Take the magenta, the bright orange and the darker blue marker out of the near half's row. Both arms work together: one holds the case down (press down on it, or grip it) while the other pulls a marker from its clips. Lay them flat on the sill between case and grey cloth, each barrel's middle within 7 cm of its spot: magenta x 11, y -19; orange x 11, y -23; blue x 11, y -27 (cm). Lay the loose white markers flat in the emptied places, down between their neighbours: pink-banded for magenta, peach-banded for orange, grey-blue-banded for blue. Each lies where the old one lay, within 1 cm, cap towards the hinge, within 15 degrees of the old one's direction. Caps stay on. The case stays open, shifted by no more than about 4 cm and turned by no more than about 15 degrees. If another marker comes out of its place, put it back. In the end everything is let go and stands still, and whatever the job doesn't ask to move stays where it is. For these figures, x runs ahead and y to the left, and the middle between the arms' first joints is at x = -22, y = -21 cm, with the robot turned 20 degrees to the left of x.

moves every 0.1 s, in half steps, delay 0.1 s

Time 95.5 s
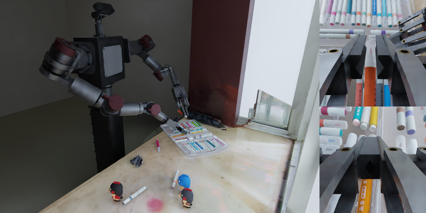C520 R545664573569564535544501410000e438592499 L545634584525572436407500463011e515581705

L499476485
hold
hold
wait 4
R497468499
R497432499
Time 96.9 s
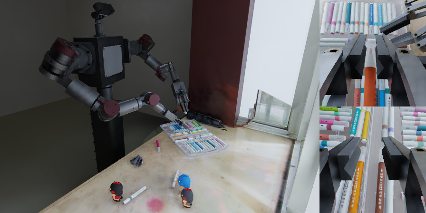C520 R542647566568565534544501410026e438594489 L544628581525572436407501464011e519580700

R500494489
hold
hold
hold
R502500495500502500500e502498499
R510504475501510504500e504498499
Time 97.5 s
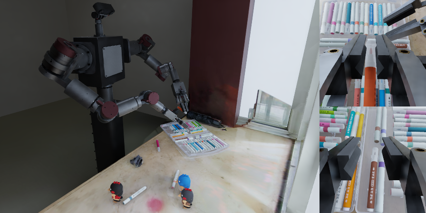C520 R542645562568565533543501410026e438595486 L544628581525572436407501464011e519580700

R521506450505520509500e504496499
R527508427509530514500e505496496
R530512405512540517500e508494493
R530516387515548518500e510492492
R527518372516554520500e510492492
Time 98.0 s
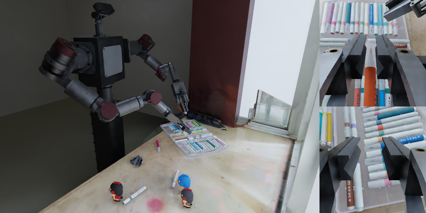C520 R548649542567572519511515402026e439593485 L544628581525572436407501464011e519580700

R520520359518560521500e512490492
R507520353520566520500e513490489
R493522350520572520500e513488489
R482524354520574520500e515486488
R469524360522574520500e514486486
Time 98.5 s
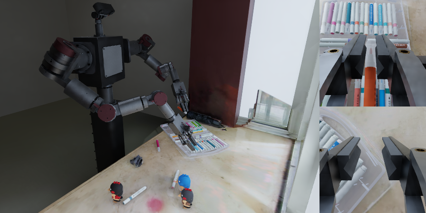C520 R549654507557582496452529417026e442591483 L544628581525572436407501464011e519580700

R457522367522574520500e512486487
R446520379519572519500e512486487
R441518394519570517500e512486485
R438516410516568515500e512486487
R437514425514562514500e511486488
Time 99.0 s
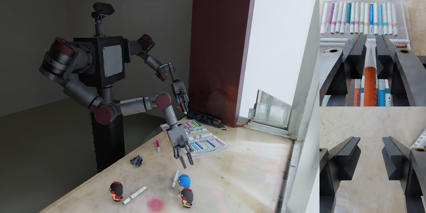C520 R534661472530594481405526482026e445587479 L544628581525572436407501464011e519580700

R441510442511554513500e509488488
R447508453511546513500e509488490
R458504464508536510500e507490491
R469502477505528507500e504496494
R483500487503516503500e501498497
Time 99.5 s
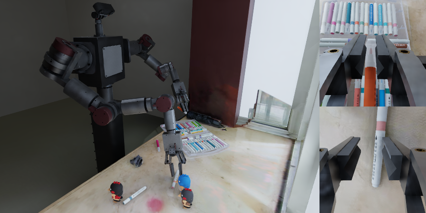C520 R521663461512597481404516523026e447585477 L544628581525572436407501464011e519580700

R494500496e499500498
hold
hold
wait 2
L495506493e499502496
L486522473499502504490e497510480
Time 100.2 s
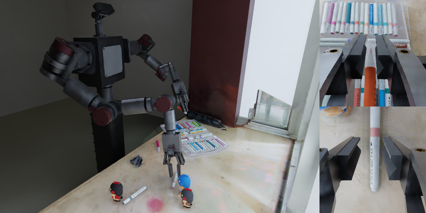C520 R520663460511598481405516526026e447585476 L544628581525573436407501464011e518580698

L470542447501504508490e495518455
L451558422500504511490e492522431
L434568403501506510490e488524413
L418572389503510508490e481522399
L407568380500512506490e474518390
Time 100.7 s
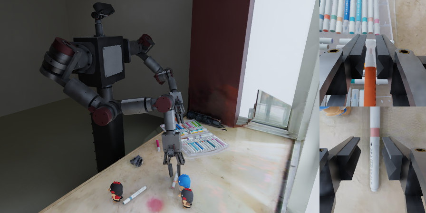C520 R520663460511598481405516526026e447585476 L533644564517576437406494466011e516585683

L400564381501514502490e464512387
L396552382501516497490e457504384
L396536386501516496490e452496388
L404522396500514494490e449490399
L417510409497514492490e450486414
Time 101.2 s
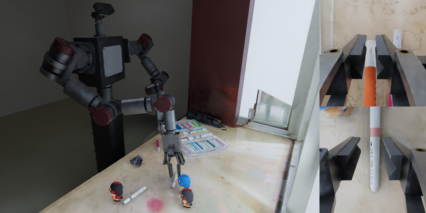C520 R520663460511598481405516526026e447585476 L508660535510577437403494477011e506586655

L431500425497512491490e457486433
L449496446497510492490e465488451
L469494466498506494490e479492471
L489496487e492496490
L497498497
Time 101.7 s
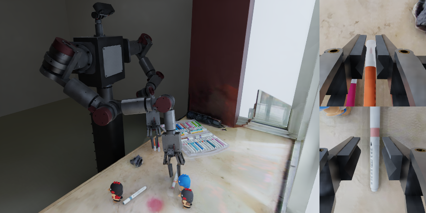C520 R520663460511598481405516526026e447585476 L495661520510575435401500485011e497584641

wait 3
R499500498 L500502500
R499502498 L500504500
R499504498 L500504500
R499504498 L499504498
R499504498 L499504498e511490496
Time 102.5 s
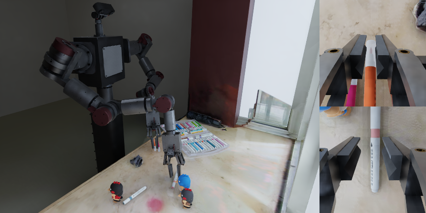C520 R520663460511598481405516526026e447585476 L495661520510575435401501485011e497583640

R499504498 L500504500e514488497
R499502498498502501500 L504504501
R499502496 L502504499
hold
R500502500 L500502500
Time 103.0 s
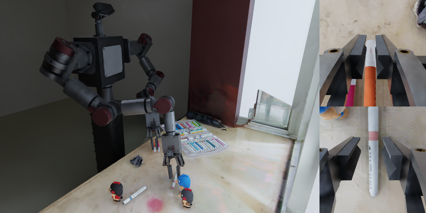C520 R519664459510598480405516527026e447585476 L495662520510575435401500485011e498582640

R500504500 L500504500
L500506500e512490498
R499502498 L498506501e511490496
R499504498 L504502499
R499504498500502500500 L502502499
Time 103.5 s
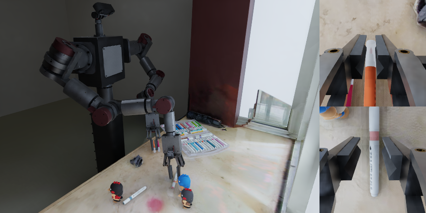C520 R520665459511597480405516527026e447585476 L494664520510575435401500485011e499581639

R499504498 L502504499
R500504500 L500504500
hold
L500504500
R500502500 L500504500e509492497
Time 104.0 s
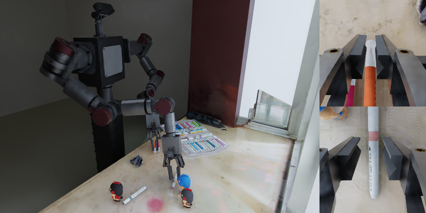C520 R520665459511598480405516528026e447585476 L495664520510575435401501485011e499581639

R500504500 L498504501e511490496
R500504500 L504502499499502498490
R499504498 L502504499
R500504500 L500506500
R500504500 L500504500
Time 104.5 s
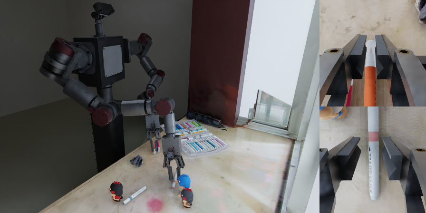C520 R520666459511597480405516528026e447585476 L495665520510575435401501485011e500580638

R500504500 L500504500
hold
R500504500
R500506500 Le509490497
R500504500 Le511488496
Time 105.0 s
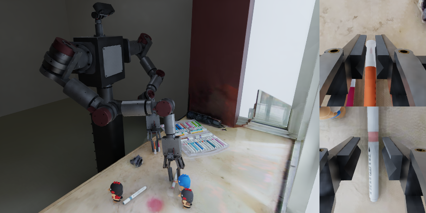C520 R520667459511597480405516528026e447585476 L495666520510575435401500485011e500580638

L500500500
hold
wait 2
R500502500
R500504500
R500504500
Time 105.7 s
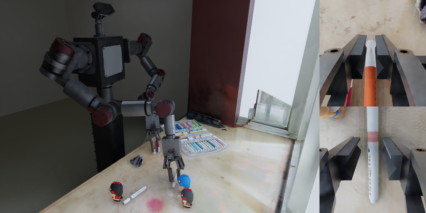C520 R520668459511597480405516528026e447585476 L495666519510575434401500486011e500579637

hold
R500504500
R500506500
R500500500
R500500500
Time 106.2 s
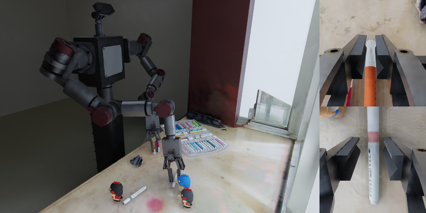C520 R520669459511597480405516528028e447585476 L495666519510575434401500486011e500579637

R498500501
R498498501
hold
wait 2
R500498500500500500471 L502500499500500500515
R500498500500500500471 L502500499500500500515
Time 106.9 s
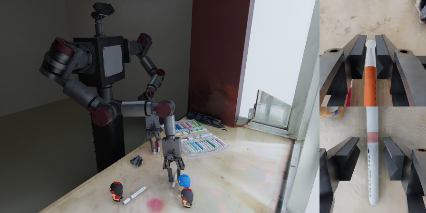C520 R520669459510598480405516528022e447585476 L495666519510575434401500486012e500579637

R500498500500500500484 L500500500500500500511
R500500500500500500488
R500500500500500500488
R500500500500500500488
hold
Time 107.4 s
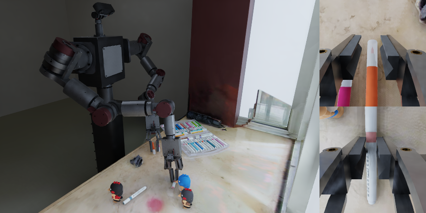C520 R520668459510598480405516528012e447585476 L494666520510575434401500486024e501578637

hold
R500470500 L500470500
R500440500 L498440501
R494428525 L506424528503498501509
R486424552 L514422559507498502509
R484424561 L520422569509496501505
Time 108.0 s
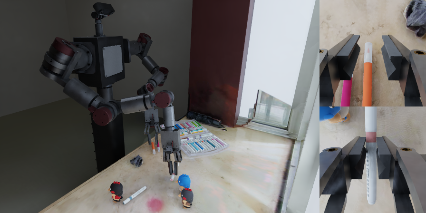C520 R518656461510597480405515528012e447584477 L493654524509576436401499485029e508574640

R484424561 L520420569509496501500
R484422563 L518420568509496501500e554452525
R484422563 L518422568509496501500
R494456536 L513454538
R501488510 L510486509
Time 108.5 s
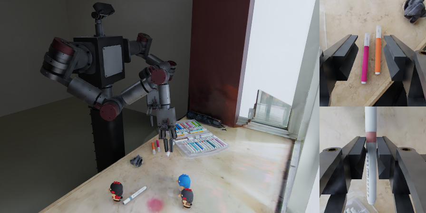C520 R513637477510598480405515528012e450582485 L496634542509581443402499483032e521564647

hold
hold
hold
R500504506497498497490e492508503
R502516523490490491490e474528511
R500528553487478481490e448552521
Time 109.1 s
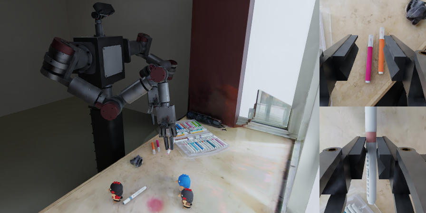C520 R514637479514596477405520525012e446585487 L498633542510581443402500482032e522563647

R488534598487468475490e423568527
R469534640492460471490e405570532
R450526675501454472490e399564532
R430516686508456476490e403550530
R427506664513462483490e420534524
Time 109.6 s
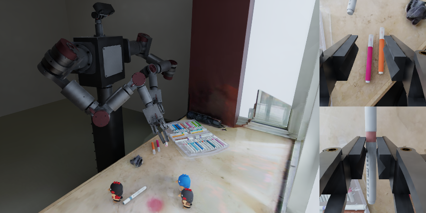C520 R508642511544588482410544494012e429598493 L498633542510581443402500482032e522563647

R444502605510476492490e450520514
R476500540503492497490e481506507
R494498508
hold
hold
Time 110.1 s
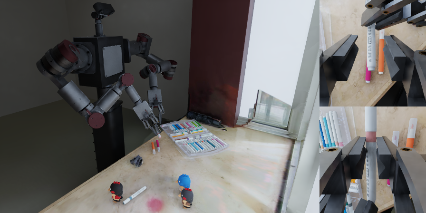C520 R499643530552585493415550484012e420602496 L498633542510581443402500482032e522563647

hold
R500476500
R502450499
R503454503
R503468503e534486494
R503484501e526492489
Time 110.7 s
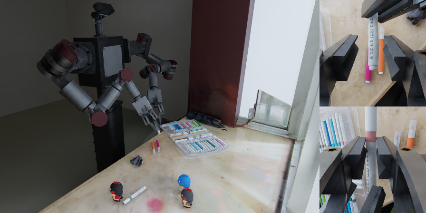C520 R498636530551586493415550484012e423600498 L498633542510581443402500482032e522563647

R506492498
hold
hold
hold
L500500500500500500468
L498500501500500500468
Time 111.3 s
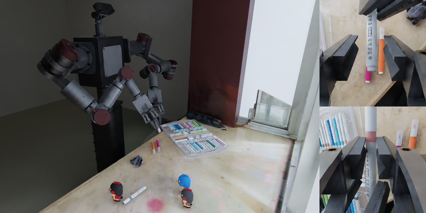C520 R499634530552585494415550484012e426599497 L498633542510581443402500482025e522563647

L500500500500500500482
L499500498500500500488
L499500498500500500488
L500500500500500500488
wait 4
R498500501500500500518
R500500500500500500518
R500500500500500500514
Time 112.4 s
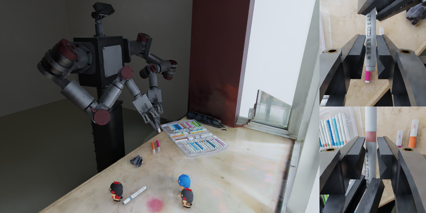C520 R499634530552585494415550484026e426599497 L497633542510581443402499482013e522563647

hold
hold
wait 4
R480466503
R460432506
R461428510502500499472
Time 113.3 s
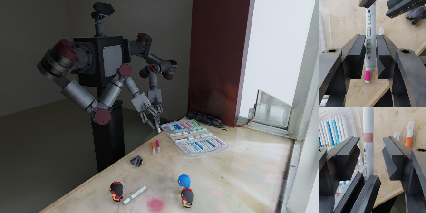C520 R496629530551586493415550484028e427598498 L497633542510581443402499482013e522563647

R467438508502500499472
R483466506500500500484
R499490503
Re506498494
hold
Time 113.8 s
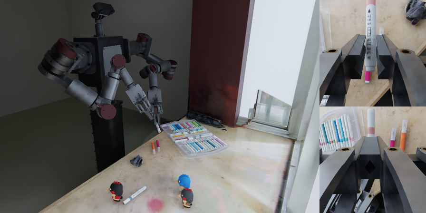C520 R490619531551586494415550484000e431595503 L497633542510581443402499482013e522563647

hold
hold
hold
L509506507e503502508
L533518527503498501490e514504529
L566534553505494502490e525508559
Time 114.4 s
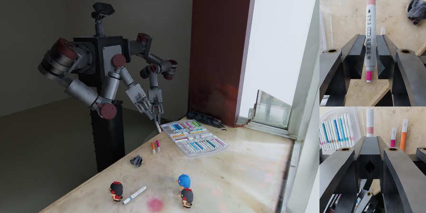C520 R490619531551586494415550484000e432594503 L499634543510581443402499482013e523563650

L590546580506490504490e534510590
L607556609506488504490e535510615
L617560632508488504490e529504636
L618558651510486503490e519496644
L608550661508484504490e507486646
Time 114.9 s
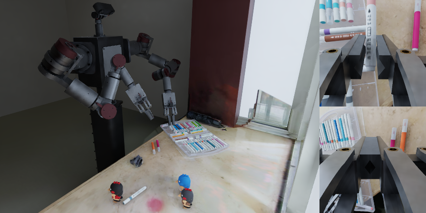C520 R490619531551586494415550484000e432594503 L524647569512585448403498475013e530564676

L596542661507486502490e497476641
L580532654508488499490e487470626
L563520637508490497490e482470604
L546512607506492498490e481474579
L527506565504494499490e489482546
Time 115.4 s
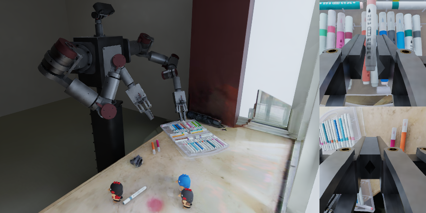C520 R490619531551586494415550484000e432594503 L544655606516588455406500466013e529559707

L509502526e495492517
L502500506
hold
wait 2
L500512500
L501524502500502500490
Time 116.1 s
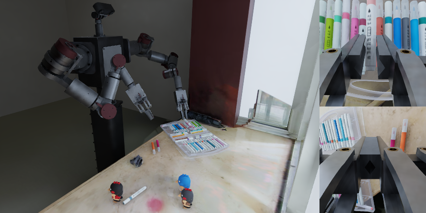C520 R490619531551586494415550484000e432594503 L547655611518588456407501464013e528557712

L499530504
L499520503
L498520501
L500524500
L498524501
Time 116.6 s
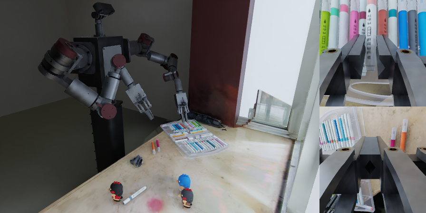C520 R490619531551586494415550484000e432594503 L547661612518588455406501465013e527559711

L497520499
L497510499
hold
hold
hold
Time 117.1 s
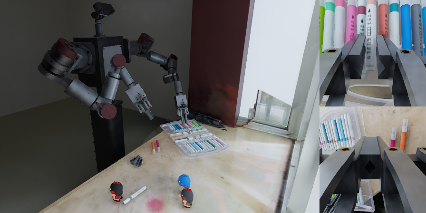C520 R490619531551586494415550484000e432594503 L547664612517588455406501465013e527561710

L498502501498502501514
L500500500498502501510
L501500502500500500507
hold
hold
hold
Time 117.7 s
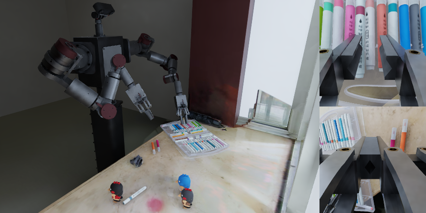C520 R490619531551586494415550484000e432594503 L547664611517587455406500466022e527561711

hold
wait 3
L500472500
L500444500
L504414501500500500519
L506392500500500500519
